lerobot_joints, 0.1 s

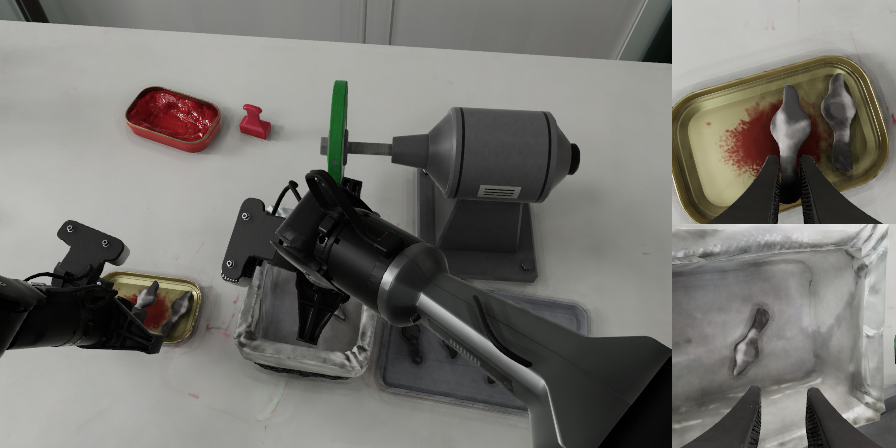R joints 51 111 -85 -18 56 -21, 321 1 116, 35 2 -93, 92 -18 35, 23. L joints -7 88 -25 -69 12 76, 278 233 35, 42 -21 -88, -32 -95 7, 11. Camera 1 -38 724, 53 6 -85, 10 -99 0
{"right_j1.pos": 51.1, "right_j2.pos": 110.9, "right_j3.pos": -85.3, "right_j4.pos": -18.1, "right_j5.pos": 56.0, "right_j6.pos": -21.0, "right_grip.pos": 23, "left_j1.pos": -7.1, "left_j2.pos": 88.3, "left_j3.pos": -25.4, "left_j4.pos": -69.1, "left_j5.pos": 12.2, "left_j6.pos": 75.6, "left_grip.pos": 11}

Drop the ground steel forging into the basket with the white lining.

{"right_j1.pos": 46.9, "right_j2.pos": 108.7, "right_j3.pos": -85.5, "right_j4.pos": -9.5, "right_j5.pos": 57.9, "right_j6.pos": -31.8, "right_grip.pos": 24, "left_j1.pos": -8.9, "left_j2.pos": 83.7, "left_j3.pos": -31.3, "left_j4.pos": -50.9, "left_j5.pos": 18.6, "left_j6.pos": 60.3, "left_grip.pos": 0}
